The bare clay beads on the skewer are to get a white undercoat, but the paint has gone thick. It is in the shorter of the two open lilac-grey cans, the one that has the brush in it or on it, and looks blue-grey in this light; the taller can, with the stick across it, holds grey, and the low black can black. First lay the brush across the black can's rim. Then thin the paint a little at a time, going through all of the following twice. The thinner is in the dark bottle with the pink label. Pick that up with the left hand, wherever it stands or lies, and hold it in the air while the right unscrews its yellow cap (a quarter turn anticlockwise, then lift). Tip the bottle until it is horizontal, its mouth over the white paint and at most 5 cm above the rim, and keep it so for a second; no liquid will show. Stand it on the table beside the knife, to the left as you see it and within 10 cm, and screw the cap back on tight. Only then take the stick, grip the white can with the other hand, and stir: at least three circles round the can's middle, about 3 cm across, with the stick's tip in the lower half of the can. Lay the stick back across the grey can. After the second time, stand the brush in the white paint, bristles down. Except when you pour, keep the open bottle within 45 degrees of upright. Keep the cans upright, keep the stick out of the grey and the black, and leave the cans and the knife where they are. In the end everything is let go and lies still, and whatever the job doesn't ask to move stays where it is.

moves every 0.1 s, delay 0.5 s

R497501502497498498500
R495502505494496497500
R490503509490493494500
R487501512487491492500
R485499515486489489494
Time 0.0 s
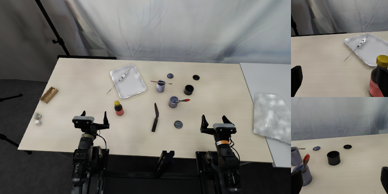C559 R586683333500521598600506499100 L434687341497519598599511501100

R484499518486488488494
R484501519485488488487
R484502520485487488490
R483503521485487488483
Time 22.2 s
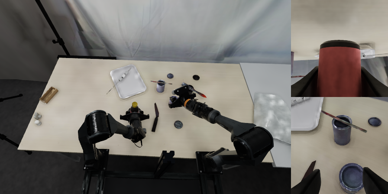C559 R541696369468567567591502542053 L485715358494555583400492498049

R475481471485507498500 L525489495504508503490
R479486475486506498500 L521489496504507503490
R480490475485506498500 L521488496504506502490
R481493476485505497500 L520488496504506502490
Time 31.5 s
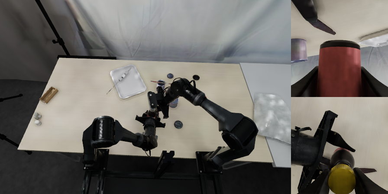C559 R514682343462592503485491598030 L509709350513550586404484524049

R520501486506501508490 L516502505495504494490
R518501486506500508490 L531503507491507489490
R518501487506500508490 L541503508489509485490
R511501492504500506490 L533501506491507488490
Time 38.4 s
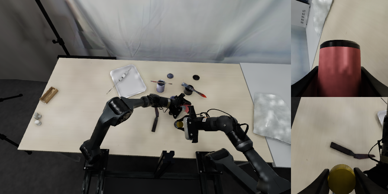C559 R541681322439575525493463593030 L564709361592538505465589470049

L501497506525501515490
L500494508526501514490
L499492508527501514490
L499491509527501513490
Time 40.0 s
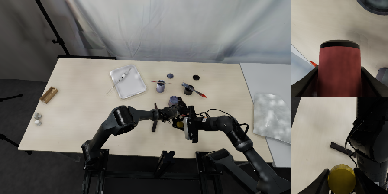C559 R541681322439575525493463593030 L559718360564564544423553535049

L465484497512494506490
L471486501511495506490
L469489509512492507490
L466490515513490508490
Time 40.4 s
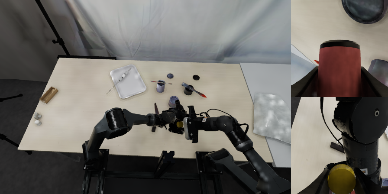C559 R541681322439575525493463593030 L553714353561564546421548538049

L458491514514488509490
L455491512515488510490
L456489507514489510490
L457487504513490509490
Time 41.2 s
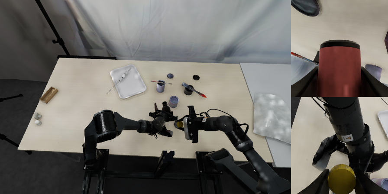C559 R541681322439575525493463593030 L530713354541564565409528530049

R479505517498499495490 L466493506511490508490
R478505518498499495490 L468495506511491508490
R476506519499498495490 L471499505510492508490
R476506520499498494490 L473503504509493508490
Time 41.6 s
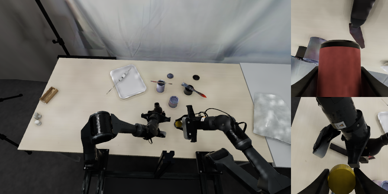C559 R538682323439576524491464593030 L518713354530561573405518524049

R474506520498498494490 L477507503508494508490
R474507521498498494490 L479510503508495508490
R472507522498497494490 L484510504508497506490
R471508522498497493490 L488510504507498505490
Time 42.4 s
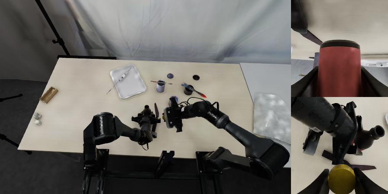C559 R523687335448584516482471594030 L502719355510557581401505509049

R480508513497497494490 L499502504506501503490
R484507510497497494490 L499501503505502503490
R486506508498498495490 L499501502504502503490
R487506506498498495490 L499501501503502503490
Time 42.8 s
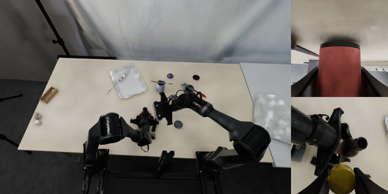C559 R512689343453588512478475594030 L501724355509557582400503508049

R490505505498498496490 L499502501503502503490
R494504503498498497490 L499502501503502504490
R495503502498499497490 L499501501503501503490
R494503502499499497490 L498501500
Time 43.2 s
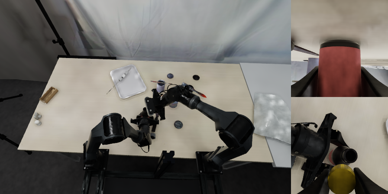C559 R506691348457590509474478594030 L501724356509554584400504508049

R493503503499499497490 L498501500
R493504503499498496490 L498501500
R495504503499498497490 L498502500
R497503501499499497490 L498501500
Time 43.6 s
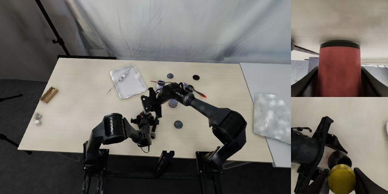C559 R503692350459591507473480594030 L501724356509552585400502509049

R499502499 L498501500
R500502498 L498501500
R500502498 L498501500
R500502498 L498501500
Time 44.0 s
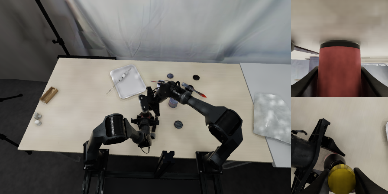C559 R501693352461592507472481594030 L501724356509551585400501510049

hold
hold
hold
hold
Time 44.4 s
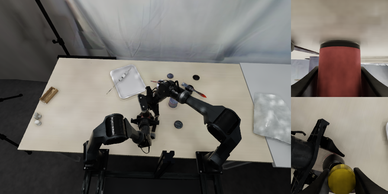C559 R501693352461592506472482594030 L501724356509551585400501510049

hold
R501506501500500499490
R502512501499501497490
R502517501499501496490
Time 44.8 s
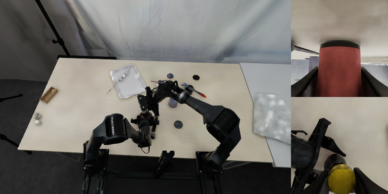C559 R501693352463593506471483594030 L501724356509551585400501510049

R502518500499501497490
R501517501
R500516501
R498512503500500499490
R496509503499500499490
R496508503497500497490
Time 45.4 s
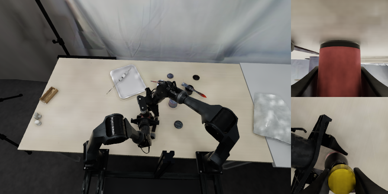C559 R501697351466594504471485594030 L501724356509551585400501510049

R496507503496500495490
R499507502495500493490
R500507502495500493490
R500506501497500495490
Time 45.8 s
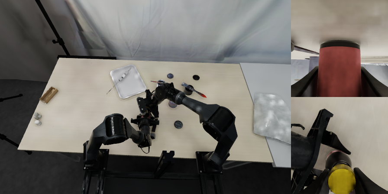C559 R501701352468595503471487595030 L501724356509551585400501510049

R500507501497501495490
R501508501497502495490
R501508501498506497490
R500508501499509498490
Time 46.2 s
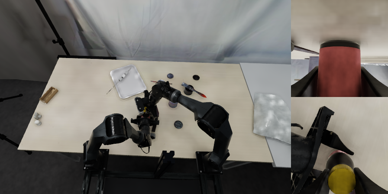C559 R501703352474597497470495595030 L501724356509551585400502509049

R500507501499516499490
R500507501500521500490
R500507501501524501490
R500506501501525501490
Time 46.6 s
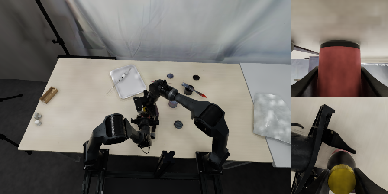C559 R501704352478597495472499596030 L501724356509551585400502509049

R500506501501526501490
R500505501500526501490
R500505501500526501490
R500505501501526501490
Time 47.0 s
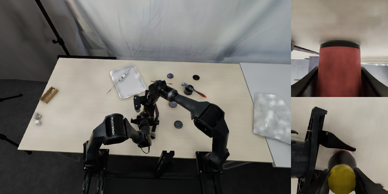C559 R501704352479598498492500600030 L501724356509551585400502509049

R500505501501526501490
R500505501501526501490
R500505501501526501490
R500505501500526501490
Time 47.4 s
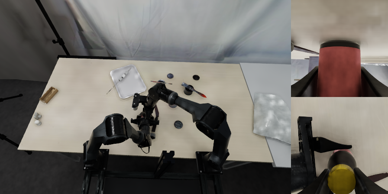C559 R501704352479598504520500598030 L501724356509551585400502509049

R500505501500526501490
R500505500500526502490
R500505500501526501490
R500505500501526501490
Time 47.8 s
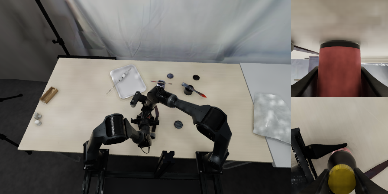C559 R501704352482598511546499589030 L501724356509551585400502509049

R501505501501526501490
R500505501500525501490
R500505500500525501490
R500505500500525500490
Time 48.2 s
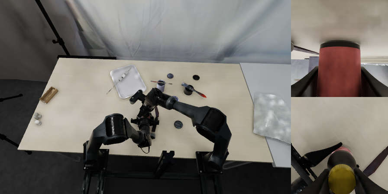C559 R500704352485597516570499572030 L501724356509551585400501510049

R500505500500526500490
R500505500499526500490
R500505500500517500490
R500505500500511501490
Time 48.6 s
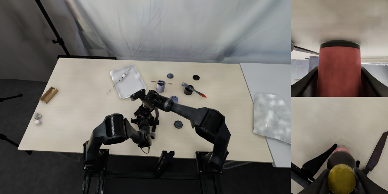C559 R500704352489597521587499549030 L501724356509551585400501510049

R500506500499510502490
R500506501499510502490
R500505501499510502490
R500505500499510502490
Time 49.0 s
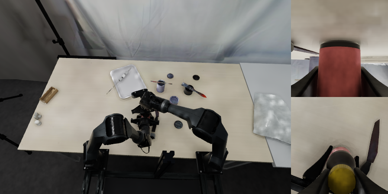C559 R500704352496597524595497531030 L501724356509551585401501510049

R500505500499510502490
R500505501498509502490
R500505501498509503526 L500501500499500500524
R500505501498509503526 L500501500499500500524
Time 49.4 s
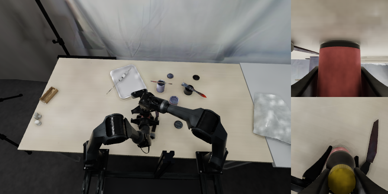C559 R500704352496597524595496530030 L501724356509551586401501510049

R500505501499508502521 L500501499499500500520
L502495501
R500498501501497500500 L503495501
R500497501501496500500 L502496502
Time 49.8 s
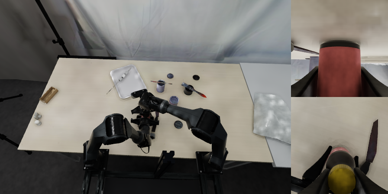C559 R500704352496597524596496528033 L501724356509551585401501510051

R500498501501497500500 L502496502
R501490500502498502500 L501489493
R501483500504499505500 L500482485
R500474501507499509500 L498473475
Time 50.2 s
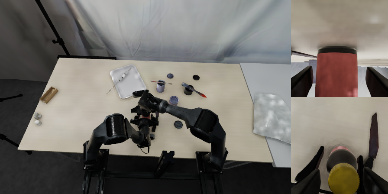C559 R500706352497597523598499518054 L500725356508553584400500510071

R499468502510499512500 L497467469
R502462507509497512500 L499471472498498494500
R505458512508495510500 L500478478495497489500
R504469510505495506500 L500487488496498491500
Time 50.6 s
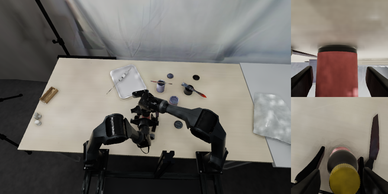C559 R500705351495597524598500521054 L500724354509553584401500510071

R508471513503493504500 L504493491493498488500
R510469516502490504500 L508496491491498484500
R509472514502491503500 L508497492492498485500
R514475517501488503500 L509497493490497483500
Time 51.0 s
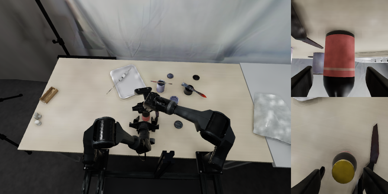C559 R501694353483593533597509524054 L500715345510555583400505509071

R519479519500486502500 L510497494489496482500
R524487525499483501494 L513496494487495479500
R526493526499483502494 L516496495486494477500
R525500526499483502494 L519495496485494477505
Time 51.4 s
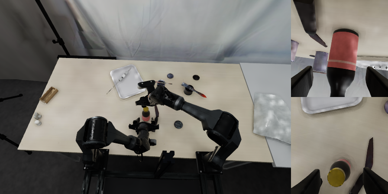C559 R504686359476591534594512532054 L501714342516560578402517507071

R524506526499484502500 L521494497485493477505
R522510525499485502500 L525491500486493476500
R521511524499486501500 L528489502486492476500
R520509524500486501494 L531487506486492475500
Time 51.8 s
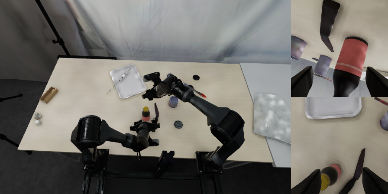C559 R512683367470591529588514546049 L505714340524566571406535500071

R519507524500485502494 L533485509486493476500
R519507523501485502495 L533484512486493476506
R518507522501485502500 L534483514487494476506
R517507521502485502500 L533484516486494476505
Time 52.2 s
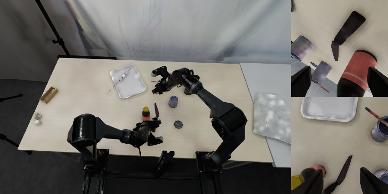C559 R521685376464590524579516559047 L510714340534571562416552485075

R516507520502485503500 L532485518486494477500
R515508518503485503500 L530486520485495478500
R513509517504486504500 L530486521484496479500
R512510516504486504495 L528487523483496479500
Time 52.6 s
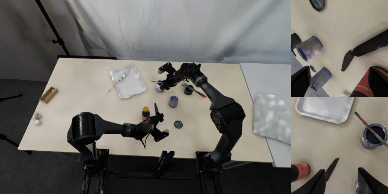C559 R529688385459589520569516571040 L519711343545571554432567469080

R511511515505487504495 L526487524483496480500
R510511513505487504500 L524489525482496481505
R509511512505488504500 L522489526481496481505
R508511512505488504500 L520491527480497482500
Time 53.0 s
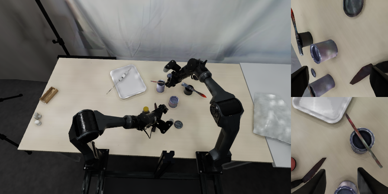C559 R536691392454587517557514581040 L527707350557567547451574454082

R507511512505488504500 L517492527479497482500
R506510511505488505500 L514495525479498483500
R505510509505488505500 L512497524478498484500
R504509507504488505500 L509500521478498485500
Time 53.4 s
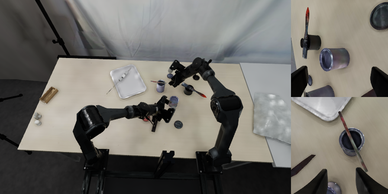C559 R541695397450585516546510588035 L534705358568563538469571437086

R504509506504489505500 L506503519478498485500
R503508505504490505500 L503507515478498485500
R503507505503490505500 L502509513477498485500
R502506504503490505500 L501510511477497484500
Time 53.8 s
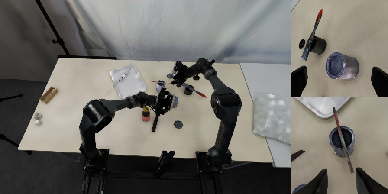C559 R544700401445582516535505593035 L538705367577558527483560422086

R502505503503491505500 L500510509477496484500
R500502500501494504500 L501504505484497488500
R498499499500496503500 L501503504486497489500
R496498498499498502500 L501503503487498490500
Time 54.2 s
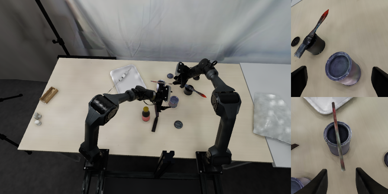C559 R547703404441579514525501597035 L538709373583553517492542409086

R495497498 L501504503486498490500
R496498498 L501502503489498491500
R495498497 L501500503491498492500
R496498498 L502499503492498492500
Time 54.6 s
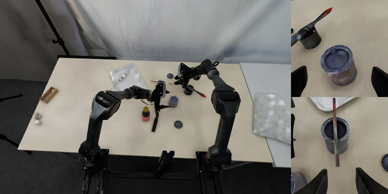C559 R549705405438578513519499598035 L537714376588546511500524403086

R497499498 L501501502491498492500
R498499499 L500502502491498492500
L500501502492498493500
L501499501494499495500
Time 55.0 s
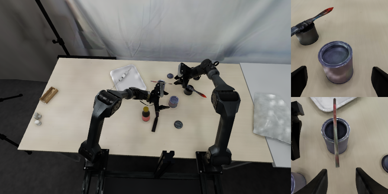C559 R548705405438577512518499598035 L537717376591540508503512401086

L501497500496500496500
L502496500497500497500
L502495500497500497500
L502495501498500498500
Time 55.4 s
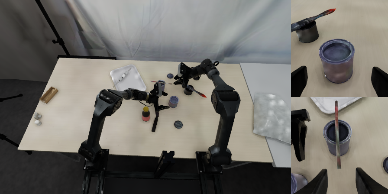C559 R548705405437577512518500598035 L536719376593536507506505400086

L502495501498500498500
L502496501
L501497501
L501498500
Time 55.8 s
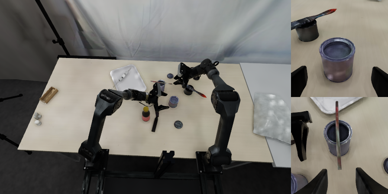C559 R548705405437577511518500598035 L536719376593535507506503400086

hold
hold
hold
R493509500500499501500
